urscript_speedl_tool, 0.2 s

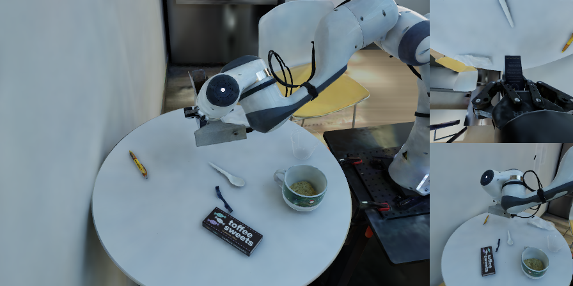R -19 765 917, -11 75 66, -98 3 -20, 44. Camera 922, 1 69 72, 100 -1 0

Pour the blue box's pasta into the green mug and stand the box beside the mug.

speedl(in_tool([0.044, -0.083, -0.101, -0.06, 0.23, -0.19]), a=5)
rq_move(245)
